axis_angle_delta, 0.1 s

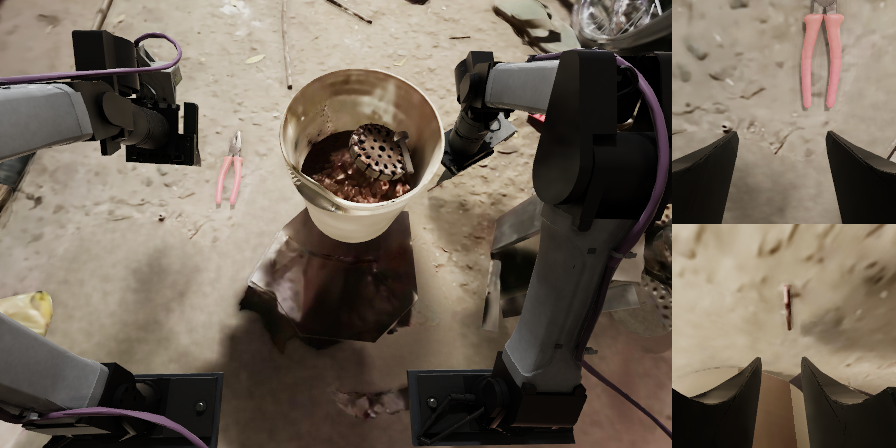R 420 -249 60, 4 -9 -99, -87 -50 1, 29. L 405 256 151, 46 -3 -89, -8 -100 -1, 66. Camera 72 -21 696, 35 -2 -94, -1 -100 1

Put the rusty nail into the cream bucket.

right position: -0.2 0.0 -0.1; rotation: 0.19 0.68 0.71 0.7; gripper: 2.8
left position: -0.1 -0.2 -0.1; rotation: -0.74 0.36 -0.57 0.6
